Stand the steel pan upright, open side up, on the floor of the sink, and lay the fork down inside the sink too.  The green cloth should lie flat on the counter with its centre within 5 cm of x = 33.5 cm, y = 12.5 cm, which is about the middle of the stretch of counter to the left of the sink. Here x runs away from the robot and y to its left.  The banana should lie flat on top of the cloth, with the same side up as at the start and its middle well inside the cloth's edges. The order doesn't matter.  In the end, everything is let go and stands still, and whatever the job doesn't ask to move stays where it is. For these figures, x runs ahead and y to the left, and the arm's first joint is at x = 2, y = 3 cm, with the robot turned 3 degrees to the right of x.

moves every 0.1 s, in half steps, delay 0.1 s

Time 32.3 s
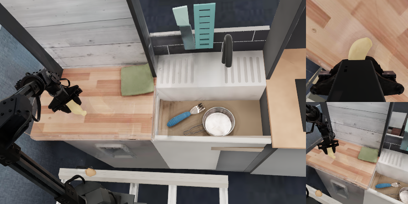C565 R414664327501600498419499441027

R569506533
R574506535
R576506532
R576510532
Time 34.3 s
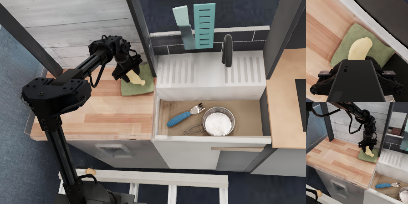C565 R455668349500600499419499441027

R504528491
R504528491
R503522493
R504518491
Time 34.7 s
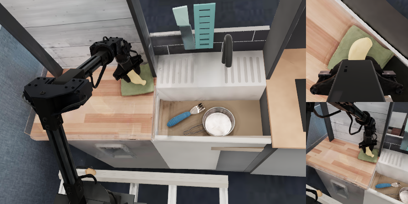C565 R455670349500600500419500441027

R504516491
R504514491
R505514493
R505514493
R503510493
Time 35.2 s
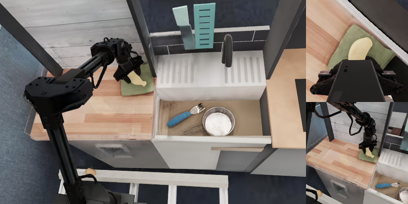C565 R456671349500600499419500442027

R501506496
hold
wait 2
R500502500500500500525
R500502500500500500525
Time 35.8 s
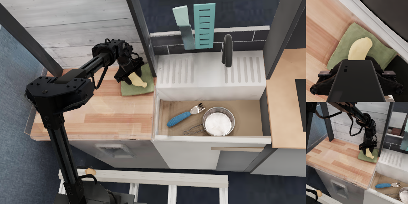C565 R456671348500600499419499442030

R501502498500500500520
hold
hold
hold
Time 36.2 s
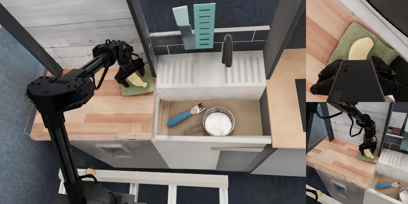C565 R456672348500600499419499442050

hold
R505508508
R509516516
R483516500
R458508482
R442504473
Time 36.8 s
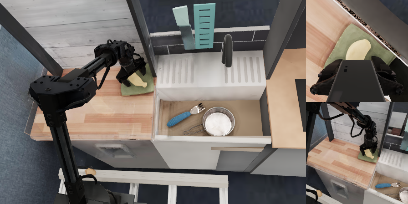C565 R456673349500600501418501442050

R429504466
R426504465
R426504463
R426504463
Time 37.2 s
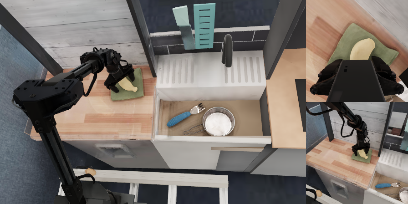C565 R444673344500600501418501443050

R426504463
R426504463
R427504461496494500500
R429504462
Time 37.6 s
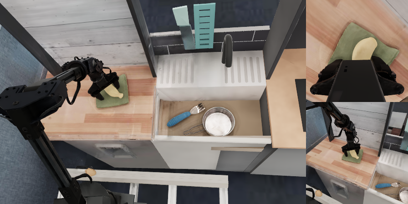C565 R431673337500600501418500443050

R430504460
R432506461
R435506462
R463478479
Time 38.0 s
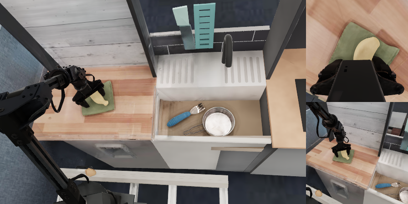C565 R421673333499600501418500443050

R490450492
R500426500
R499408508
R497402507
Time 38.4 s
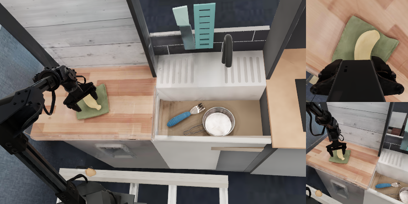C565 R420665328501600494419497441050

R496400509506500500500
R497436507506500500500
R497470507506502500500
R499490504
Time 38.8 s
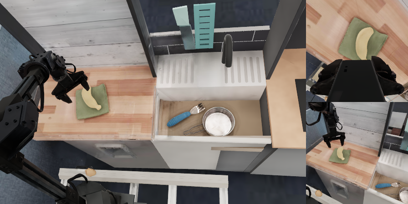C565 R419654330500600496420497441050

R497490503
R497490503
R499490504
R499492502
R499494502
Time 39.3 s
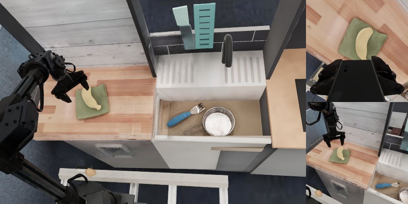C565 R419653330500600496419498441050

hold
hold
hold
hold
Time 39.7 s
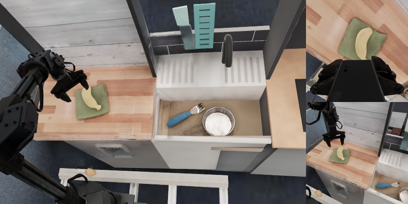C565 R419653330500600496419498442050

hold
hold
hold
hold
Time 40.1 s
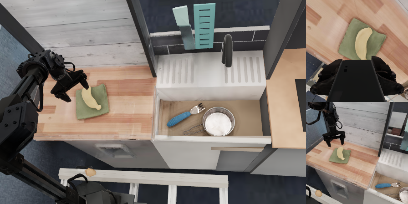C565 R419653330500600497419498442050

hold
hold
hold
hold
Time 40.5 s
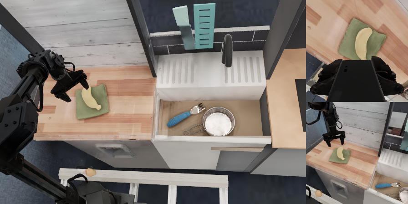C565 R419653330500600497419498442050

done
